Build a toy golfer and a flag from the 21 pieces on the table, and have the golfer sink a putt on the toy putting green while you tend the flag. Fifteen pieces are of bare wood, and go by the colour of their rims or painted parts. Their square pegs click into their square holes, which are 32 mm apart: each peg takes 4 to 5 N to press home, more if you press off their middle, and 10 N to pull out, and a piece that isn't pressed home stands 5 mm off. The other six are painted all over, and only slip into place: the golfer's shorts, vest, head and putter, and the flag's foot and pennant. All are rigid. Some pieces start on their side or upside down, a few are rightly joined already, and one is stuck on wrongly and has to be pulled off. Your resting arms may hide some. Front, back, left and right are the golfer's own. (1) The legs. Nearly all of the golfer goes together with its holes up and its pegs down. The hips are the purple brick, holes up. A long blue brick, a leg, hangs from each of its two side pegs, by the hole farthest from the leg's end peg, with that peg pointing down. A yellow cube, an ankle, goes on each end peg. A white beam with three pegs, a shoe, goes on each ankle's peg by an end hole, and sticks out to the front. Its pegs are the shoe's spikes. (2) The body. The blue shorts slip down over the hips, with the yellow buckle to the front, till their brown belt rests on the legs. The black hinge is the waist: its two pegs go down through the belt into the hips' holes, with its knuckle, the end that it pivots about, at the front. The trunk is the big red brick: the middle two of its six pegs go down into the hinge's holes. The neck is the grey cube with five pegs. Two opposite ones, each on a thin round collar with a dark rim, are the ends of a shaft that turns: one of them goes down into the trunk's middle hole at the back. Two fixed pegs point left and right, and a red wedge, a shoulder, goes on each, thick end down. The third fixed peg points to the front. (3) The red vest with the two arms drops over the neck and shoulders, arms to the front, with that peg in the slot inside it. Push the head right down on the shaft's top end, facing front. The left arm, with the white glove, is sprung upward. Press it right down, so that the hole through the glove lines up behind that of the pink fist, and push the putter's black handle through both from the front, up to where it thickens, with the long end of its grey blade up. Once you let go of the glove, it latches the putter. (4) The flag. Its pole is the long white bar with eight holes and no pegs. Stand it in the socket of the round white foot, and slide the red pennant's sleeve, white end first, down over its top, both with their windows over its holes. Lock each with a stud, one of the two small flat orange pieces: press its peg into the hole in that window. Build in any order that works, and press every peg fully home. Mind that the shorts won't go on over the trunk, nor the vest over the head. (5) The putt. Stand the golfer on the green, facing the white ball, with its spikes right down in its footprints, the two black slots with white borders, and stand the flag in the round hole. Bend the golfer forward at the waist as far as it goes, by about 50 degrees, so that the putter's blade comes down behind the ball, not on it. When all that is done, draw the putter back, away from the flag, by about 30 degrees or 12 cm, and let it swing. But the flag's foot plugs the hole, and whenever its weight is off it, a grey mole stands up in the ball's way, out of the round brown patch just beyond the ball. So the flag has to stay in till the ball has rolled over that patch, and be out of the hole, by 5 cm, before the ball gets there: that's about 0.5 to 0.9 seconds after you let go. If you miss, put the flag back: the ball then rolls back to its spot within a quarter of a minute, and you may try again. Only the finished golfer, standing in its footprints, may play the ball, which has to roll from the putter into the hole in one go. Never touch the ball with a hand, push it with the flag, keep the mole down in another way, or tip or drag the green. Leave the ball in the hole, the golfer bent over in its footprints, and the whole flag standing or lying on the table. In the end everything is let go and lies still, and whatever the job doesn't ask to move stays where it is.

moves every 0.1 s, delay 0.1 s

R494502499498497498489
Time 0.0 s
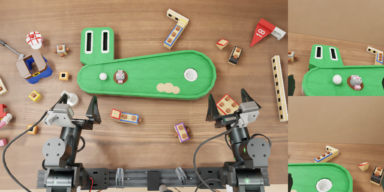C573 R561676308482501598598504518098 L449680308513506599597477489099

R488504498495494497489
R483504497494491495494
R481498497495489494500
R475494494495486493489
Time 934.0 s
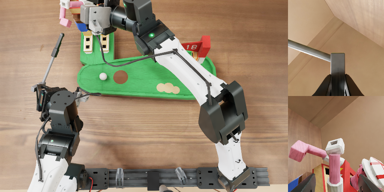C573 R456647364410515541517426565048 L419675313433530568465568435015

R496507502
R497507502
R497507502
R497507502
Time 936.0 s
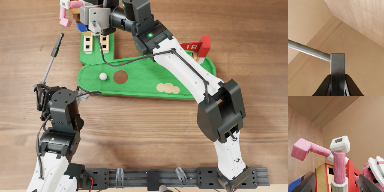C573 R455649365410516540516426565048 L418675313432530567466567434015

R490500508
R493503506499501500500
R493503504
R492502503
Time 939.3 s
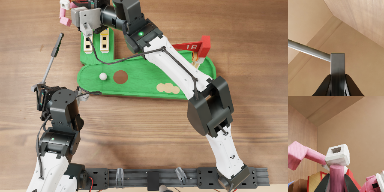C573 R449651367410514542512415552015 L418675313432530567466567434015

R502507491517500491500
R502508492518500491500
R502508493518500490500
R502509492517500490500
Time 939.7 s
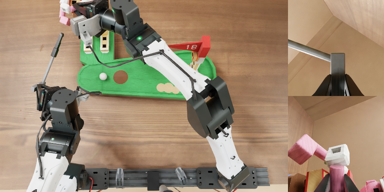C573 R448653367412513545504407536015 L418675313432530567466567434015

R502510493517500490500
R502511493516500490500
R502509493511499493500
R502509494511499493500
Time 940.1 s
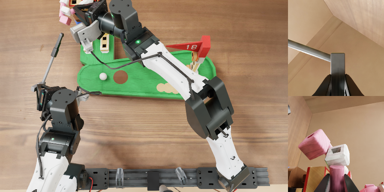C573 R448655367413512547497402520015 L418675313432530567466567434015

R502510494511499493500
R502510494510500493500
R502512494511500492500
R502513495513500492500
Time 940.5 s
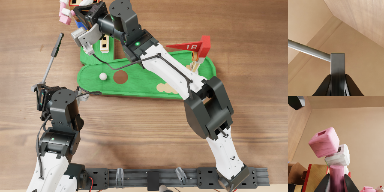C573 R448657367413512548492401510015 L418675313432530567466567434015

R503511495510500493500
R503509494506499495500
R503507495502499497500
R503507495
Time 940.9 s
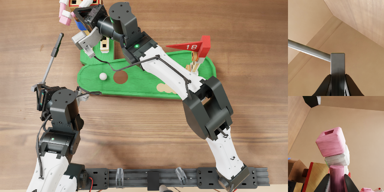C573 R448658367414511549488401501015 L418675313432530567466567434015

R503507495
R503507495
R503507495
R503506495
R503506496
R503505498
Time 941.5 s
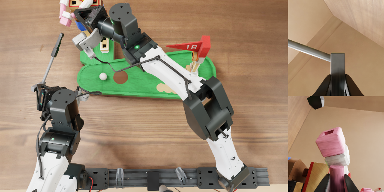C573 R448658366414511549487401499015 L418675313432530567466567434015

R503505498
R503505498
R503505498
R503505498
R503505499
R502504500
R502504500
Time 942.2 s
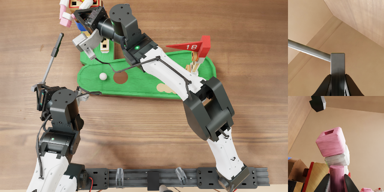C573 R448658365414511549487401499015 L418675313432530567466567434015

R502504500
R502504500
R502504500
R502504500
R502504500
R502504500
R502504501
R501503501
R501503501
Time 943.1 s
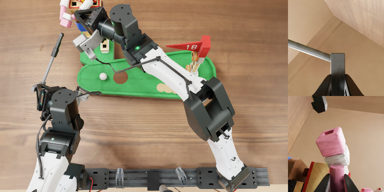C573 R448658365413511549486401499015 L418675313432530567466567434015

R501503502
R501501501
R501500501500500500500
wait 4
L501502503501500499490
L503503506
L504504507502500498490
L504504507502500498490
L503503506503500497490
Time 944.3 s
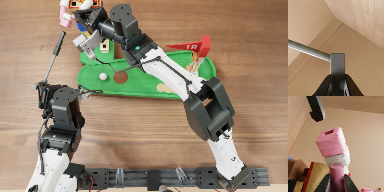C573 R448658365413511549486401499015 L420676315433530568466568435015

L503503506503500497490
L502503504502500498490
L501503502
L501502500
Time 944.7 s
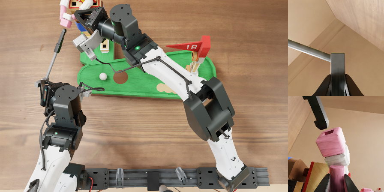C573 R448658365413511549486401499015 L420677317433530568467570437015

L500502500
L500502500
L500502500
hold
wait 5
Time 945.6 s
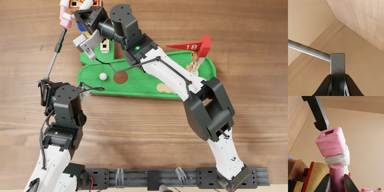C573 R448658365413511549486401499015 L420677317433530568467570437015

hold
hold
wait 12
L500501502501500500490
L501501505
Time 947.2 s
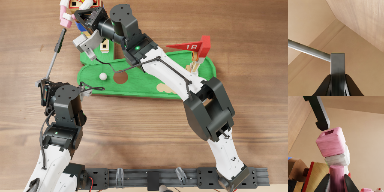C573 R448658365413511549486401499015 L420676318434529569467572438015

L501502505501500500490
L502501505
L503499506
L502498504
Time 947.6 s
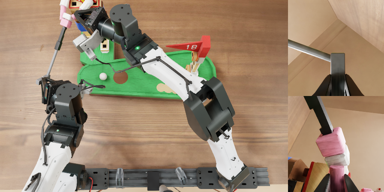C573 R448658365413511549486401499015 L421677319434529569468572439015

L501497503
L501496503
L501496503
L501496503
L501496502
L501496502
L501496502
L501496502
L501496502
L501496502
L501496502
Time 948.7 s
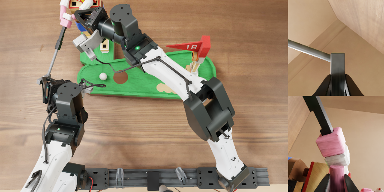C573 R448658365413511549486401499015 L421677320433529569468573439015

L501496502
L501497502
L501497502
L503497503
L505497504499500500490
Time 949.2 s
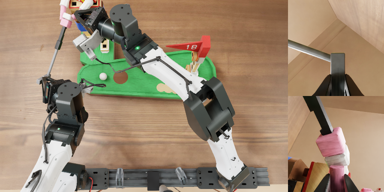C573 R448658365413511549486401499015 L421677320433529568468572438015

L506496503
L506497502499501498490
L505498503500502498490
L505498504501503498490
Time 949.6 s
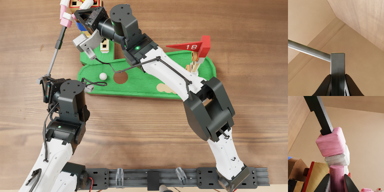C573 R448658365414511549486401499015 L422676319431529566469570436015

L505499505501503498490
L505499505501503498490
L504499504
L503499503501501499490
L503499503
L503499503
L503499503
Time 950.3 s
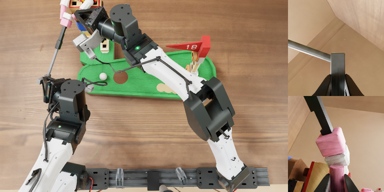C573 R448658365414511549486401499015 L422676319431529566469570436015

L503499503
L502499503
L502499503
L503499503
L503499503
L504499504500503498490
L505499506500503498490
L507500507501505497490
L509500508501506496490
L510500508501507496490
